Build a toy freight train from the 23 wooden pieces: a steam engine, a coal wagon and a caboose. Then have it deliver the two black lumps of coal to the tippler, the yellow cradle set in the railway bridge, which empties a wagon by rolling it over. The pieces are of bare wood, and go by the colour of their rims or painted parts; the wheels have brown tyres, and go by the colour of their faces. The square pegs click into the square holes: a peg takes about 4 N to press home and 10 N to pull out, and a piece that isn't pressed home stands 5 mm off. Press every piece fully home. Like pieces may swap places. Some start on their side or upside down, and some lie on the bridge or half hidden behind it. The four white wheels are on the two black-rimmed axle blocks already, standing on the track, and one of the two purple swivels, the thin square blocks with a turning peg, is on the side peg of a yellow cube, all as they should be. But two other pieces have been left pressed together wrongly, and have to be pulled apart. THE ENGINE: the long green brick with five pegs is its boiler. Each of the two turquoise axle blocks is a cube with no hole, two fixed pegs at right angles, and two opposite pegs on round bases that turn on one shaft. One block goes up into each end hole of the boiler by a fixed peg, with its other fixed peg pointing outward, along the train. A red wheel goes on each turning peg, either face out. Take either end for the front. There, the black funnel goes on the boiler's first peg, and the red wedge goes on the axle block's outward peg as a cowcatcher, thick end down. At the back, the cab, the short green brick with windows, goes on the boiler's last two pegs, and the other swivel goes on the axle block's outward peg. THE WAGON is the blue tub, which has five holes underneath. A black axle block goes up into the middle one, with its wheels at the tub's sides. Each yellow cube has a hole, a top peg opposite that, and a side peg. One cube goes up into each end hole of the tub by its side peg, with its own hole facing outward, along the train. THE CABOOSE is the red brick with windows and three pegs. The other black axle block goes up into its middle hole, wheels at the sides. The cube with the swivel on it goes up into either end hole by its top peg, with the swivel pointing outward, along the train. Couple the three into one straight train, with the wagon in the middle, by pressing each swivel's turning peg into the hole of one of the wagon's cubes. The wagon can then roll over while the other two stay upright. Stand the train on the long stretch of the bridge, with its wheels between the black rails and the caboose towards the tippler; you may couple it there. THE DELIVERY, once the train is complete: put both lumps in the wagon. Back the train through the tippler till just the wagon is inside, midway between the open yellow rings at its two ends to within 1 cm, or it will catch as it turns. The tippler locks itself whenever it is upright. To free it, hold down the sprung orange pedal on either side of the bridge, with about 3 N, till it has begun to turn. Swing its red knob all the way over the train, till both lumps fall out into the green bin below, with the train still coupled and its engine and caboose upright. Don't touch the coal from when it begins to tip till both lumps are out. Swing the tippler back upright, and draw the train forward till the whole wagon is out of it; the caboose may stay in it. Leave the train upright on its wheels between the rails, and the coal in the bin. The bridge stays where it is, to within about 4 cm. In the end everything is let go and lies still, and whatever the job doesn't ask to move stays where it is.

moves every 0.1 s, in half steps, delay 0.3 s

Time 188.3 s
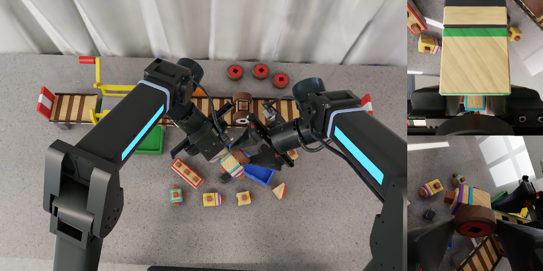C571 R518663295423562485438433541052 L510667298558574465575469559031

R505500503 L489510499499502506490
R505500503 L489510499499502506490
R505500503 L489510499499502506490
R505500503 L490510498
R505500503 L490512498
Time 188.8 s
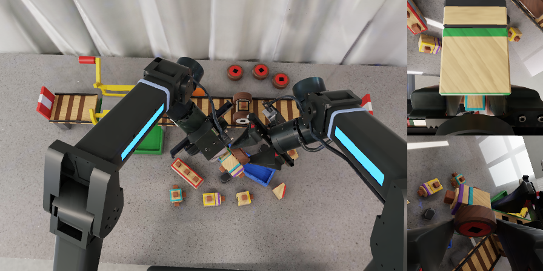C571 R518663295423562486438433541052 L509667298557574465575470559031

R503500500 L497506500500500503490
R500502497500500500490 L501500502500500500490
R500502497498500501516
R502500499497500500516
R502502499497500500514
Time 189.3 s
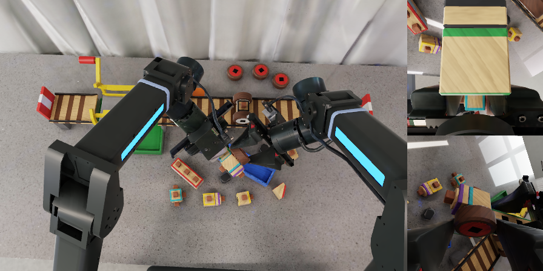C571 R518663295423562486438432540052 L509667298557575465575470559031

R497504487494498499500 L512498508504498492490
R493506482493496498500 L513494510505498491490
R496504485493498498500 L514492507504498492490
R498504491 L509490505502498493490
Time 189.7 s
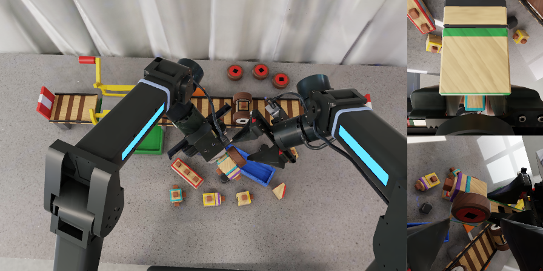C571 R519662297422562489439431539066 L508668297554576464577474559031

R502502496 L505492503
R500502497 L503496500
R517490502
R535476507500500500500
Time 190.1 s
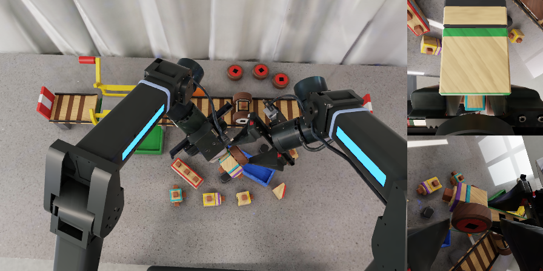C571 R518662296423562487439432540066 L509668298556575465576471559031

R545478520506496498500
R544486528511494494500
R537506542519488489500 L496494501493492501490
R535520554525486487500 L491488505487482503490
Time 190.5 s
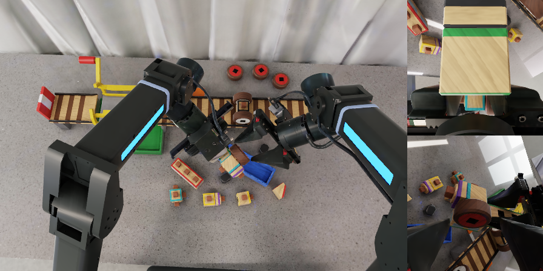C571 R521660296423562487439432540066 L509667298557575466575470559031

R528534562531486484500 L487482506480474504490
R527538566533486483500 L485480504478472505490
R515526550525490490500 L491484502484480503490
R517526551525488490500 L491484502483478504490
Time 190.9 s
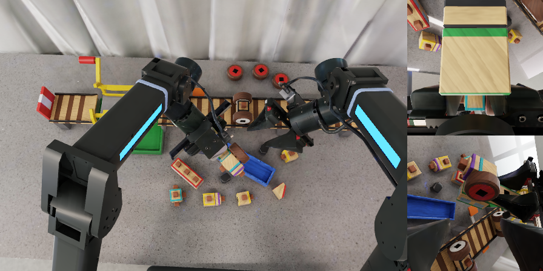C571 R528660305427568490433432530066 L509667298558574466573472563031

R520530559528488487500 L487482503478474505490
R517526548522490489500 L488486502483478504490
R518526550524490488500 L487484503481476503490
R520530561528488487500 L487482503477472504490
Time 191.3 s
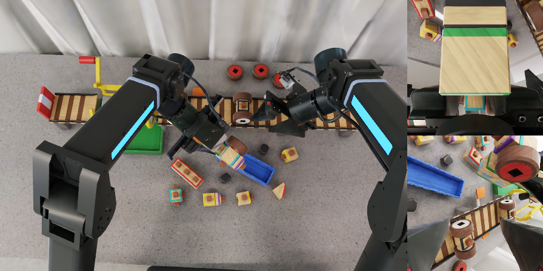C571 R532666316434575497425435512066 L507663300562572467561483577031

R517524548522490489500 L490486503484478503490
R518526550522490489500 L488484505483476504490
R519528560528488487500 L488482505478472505490
R515524550522492489500 L491486505484478503490
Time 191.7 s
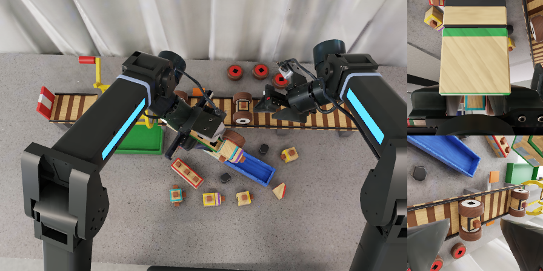C571 R536671325440580504420440497066 L504660300565569469549494587031

R517524551522490489500 L488486505481478503490
R520528561528488487500 L488482505478472502490
R517524548524490491500 L490484503483478501490
R517526551524490491500 L489482506484476503490
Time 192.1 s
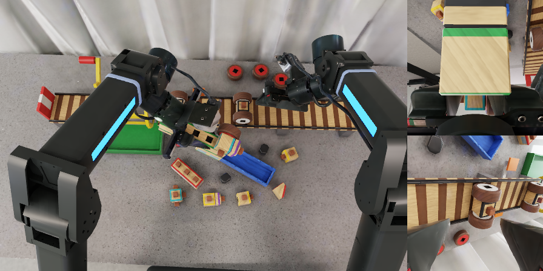C571 R538676333445583511417446486066 L502658301567568471537504593031

R518528563528488487500 L489482506480472504490
R515524550522492489500 L491486508484478503490
R517524551524490488500 L491484508484478503490
R520526564529488489500 L488484507480474504490
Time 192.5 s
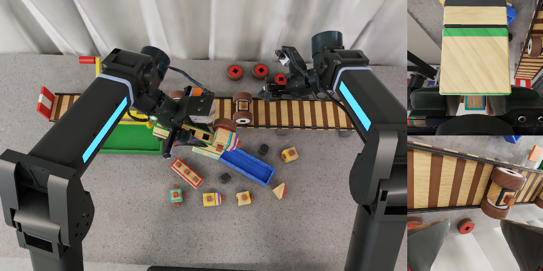C571 R541680341449584518415454475066 L501655301570566473523515596031

R518524553525490490500 L491484508486478502490
R518526553524490488500 L491484508484476503490
R518526566528488487500 L489484506481474503490
R515522553525490490500 L491486508486478502490
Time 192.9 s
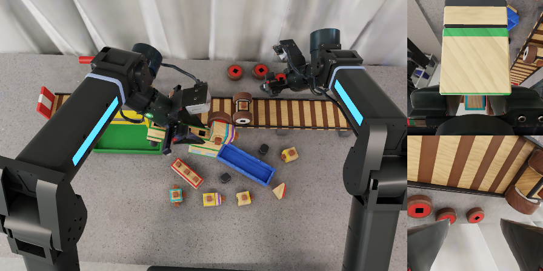C571 R544684351454584528414465462066 L499652302571566476507527596031

R517526551524490488500 L489486509486478502490
R519526560528490487500 L491486508484478503490
R517524551524492491500 L492486506488482502490
R515522543519492492500 L494488508488482502490
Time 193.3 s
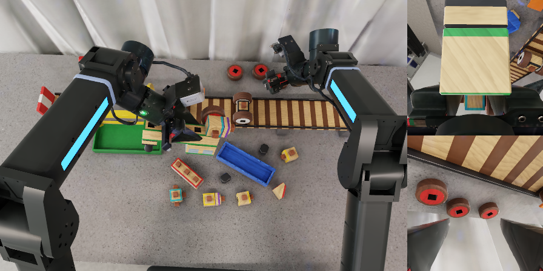C571 R547690361458583538415479452066 L496649303573565480491538592031

R510516541518492493500 L494490508490484500490
R508516538518494493500 L494490508490484500490
R506516529513496494500 L494492505493488501490
R503514526510496497500 L497492505496490501490
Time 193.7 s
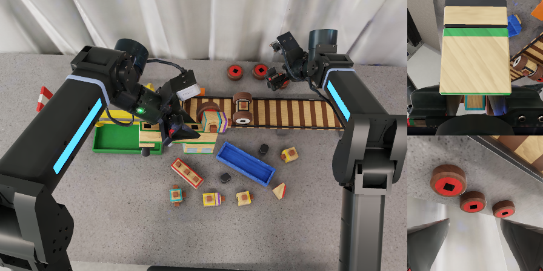C571 R550694369461580545416489447066 L495647303574565482481546587031

R502512522509498498500 L497494505497492500490
R500514516506498498500 L496494508497492500490
R498514517 L495494507497494500490
R498514517504498499500 L495494507497494500490
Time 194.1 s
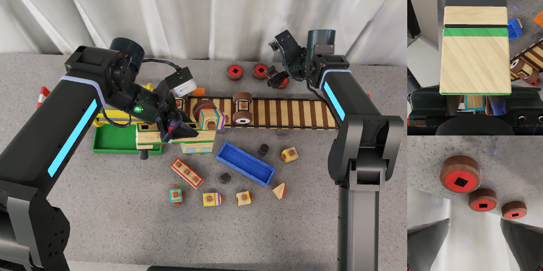C571 R551696374463578550418497443066 L494646303575565484473551581031

R496516514504498499500 L496492508497492500490
R495514507 L498492507
R497508505 L499494506
R497504505 L499498506
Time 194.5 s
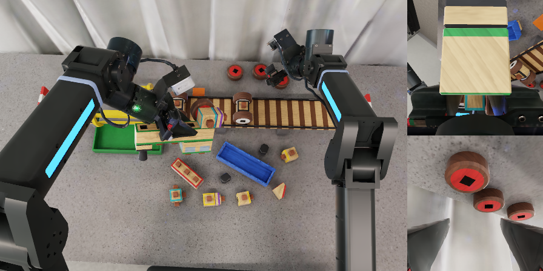C571 R551698377463577552418499443066 L493645303575565485469553579031

R498504504 L499500506
R498504504 L499500506
R498504504 L501498504
R500502503
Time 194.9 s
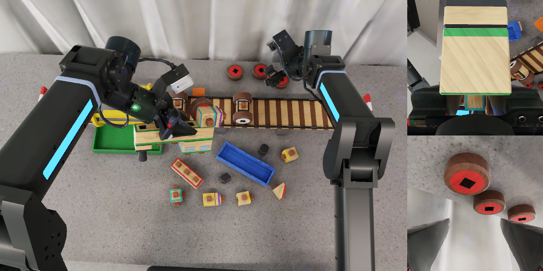C571 R551699377463577552418500442066 L493644303575565486467555577031

hold
hold
hold
hold
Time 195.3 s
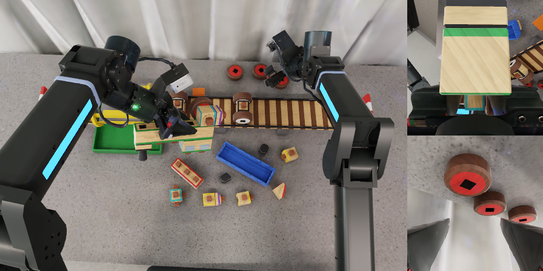C571 R551700378463577552418500442066 L493644304575565486467554577031

R487506487500494500500
R475512476500490500500
R469518487500490500500
R468510508504492502500
R476512515504496502500
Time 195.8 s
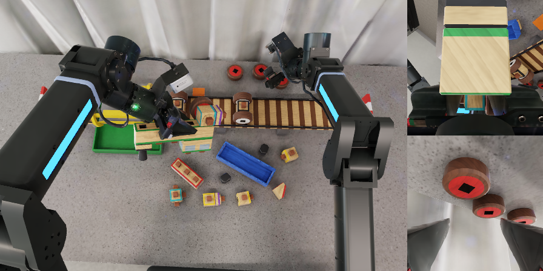C571 R550702376463578551419500441066 L493644304575565486467554577031

R487520503
R491518502
R494510508
R494512508
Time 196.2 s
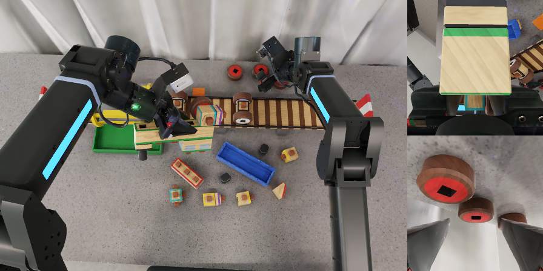C571 R545705376460577551422501437066 L493644304575565487467554577031

R494516502
R496516501
R495514504
R497510503
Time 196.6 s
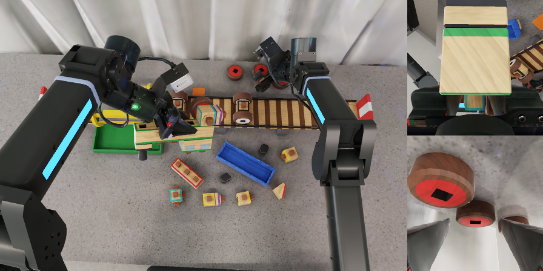C571 R543707378460576551423502437066 L493644304575565487467554577031

R499508498
R500504497
R503502497497502500460
R503502497497502500460
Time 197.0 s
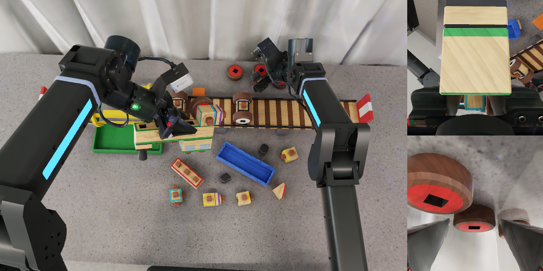C571 R542709379459576551423501436066 L493644304575565487467554577031

R503502497497502500460
R502502499497502500460
R503502500500500500460
R502504499500500500460
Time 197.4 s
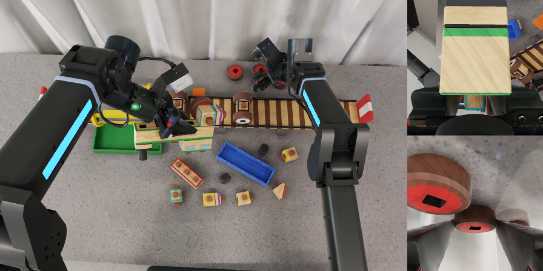C571 R542709379460576550423501437052 L493644304575565487467554577031

R502502499
hold
hold
hold
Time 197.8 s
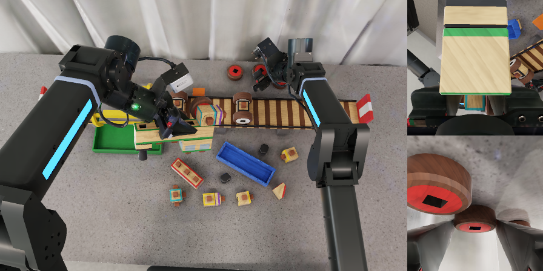C571 R542709379459576551423501437052 L493644304575565487467554577031

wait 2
R502480499 L500502500
R500456497
R496430495504496499490
R492406499513490500490
R492420509516490500490
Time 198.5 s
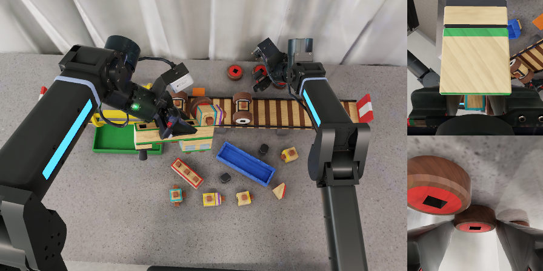C571 R542709379460577550422501437052 L493644304575565487467554577031

R486424502518488500490
R484426484518486500490
R481420487520484502490
R478408489525482502490
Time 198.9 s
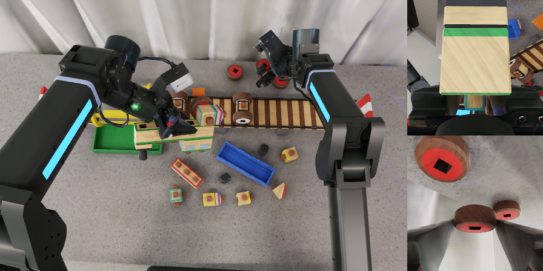C571 R542698377460577550424502435052 L493644304575565487467554578031

R480412475524482501490
R481424474521482501490
R480424473523482499490
R481426461523482499490
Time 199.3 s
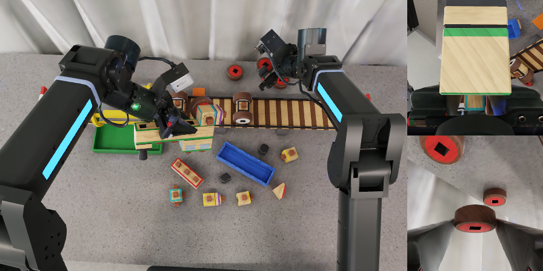C571 R541688371458575551428507431052 L493644304575565487467554578031

R480432467521484501490
R482432466523484502490
R483436454523484499490
R484442462520486499490
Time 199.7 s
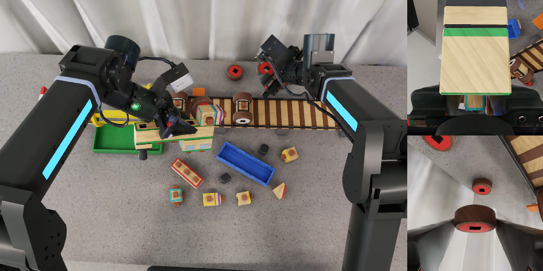C571 R539678362455571554435515425052 L493644304575565487467554578031

R484440462521484501490
R483444452521484501490
R484450459520486502490
R482446460521486501490
